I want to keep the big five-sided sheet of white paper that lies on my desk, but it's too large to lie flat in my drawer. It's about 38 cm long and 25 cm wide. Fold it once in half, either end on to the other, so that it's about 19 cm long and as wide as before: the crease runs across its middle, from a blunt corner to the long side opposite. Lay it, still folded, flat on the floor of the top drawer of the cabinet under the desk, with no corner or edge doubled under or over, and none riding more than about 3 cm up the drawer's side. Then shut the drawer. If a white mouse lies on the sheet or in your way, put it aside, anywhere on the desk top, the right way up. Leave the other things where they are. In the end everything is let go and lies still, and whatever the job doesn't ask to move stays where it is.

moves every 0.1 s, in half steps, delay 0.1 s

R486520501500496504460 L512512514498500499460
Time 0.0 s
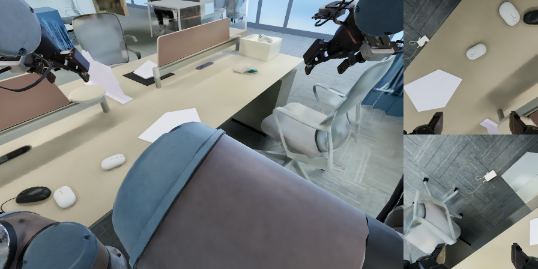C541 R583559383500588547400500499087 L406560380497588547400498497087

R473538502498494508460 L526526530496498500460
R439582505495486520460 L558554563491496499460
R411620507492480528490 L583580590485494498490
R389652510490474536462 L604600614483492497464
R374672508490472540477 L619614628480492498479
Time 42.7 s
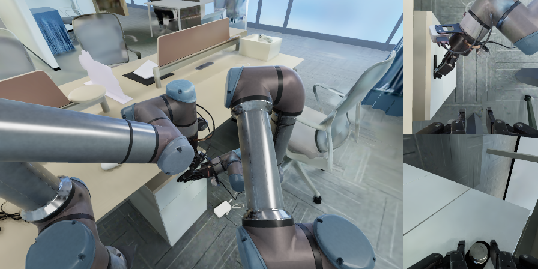C541 R471698392411545493462418457036 L485638363500600500574500433030

R520488494
R532480494
R559460491
R584442488
R599434487
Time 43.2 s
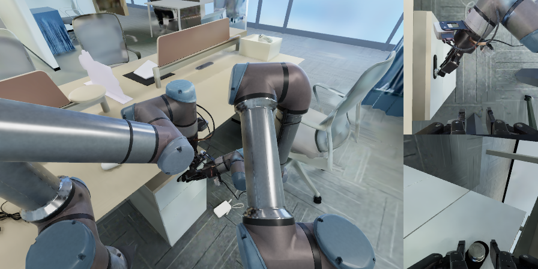C541 R475695391411545493462418457036 L485638363500600500574500433030

R604430486
R587440487
R569452490
R545468492
R526480495
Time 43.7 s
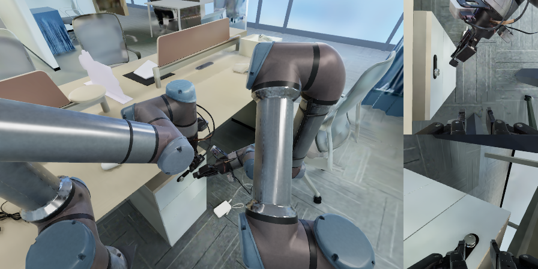C541 R488686390411545494462418457036 L485638363500600500574500433030

R514490497
R507494497
hold
hold
hold
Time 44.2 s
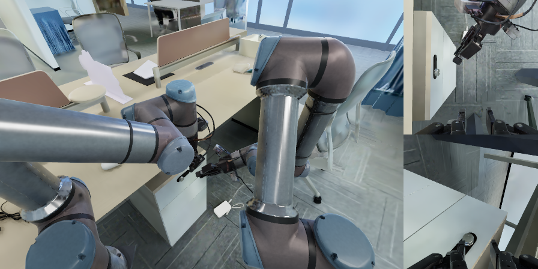C541 R491684389411545494462418457036 L485638363500600500574500433030

hold
hold
hold
hold
hold
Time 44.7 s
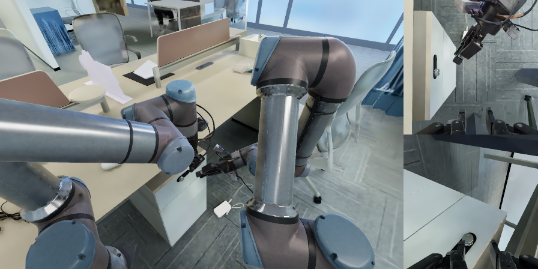C541 R491684389411545494462418457036 L485638363500600500574500433030

hold
hold
hold
hold
hold
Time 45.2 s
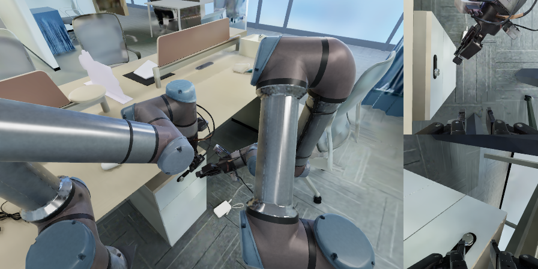C541 R491684389411545494462418457036 L485638363500600500574500433030

hold
hold
hold
hold
hold
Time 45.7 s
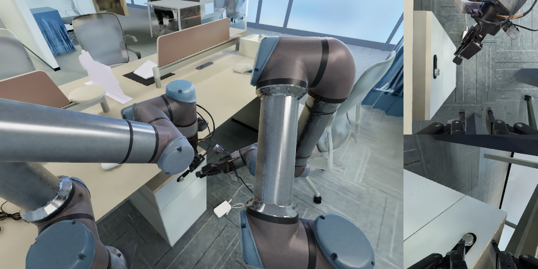C541 R491684389411545494462418457036 L485638363500600500574500433030

done
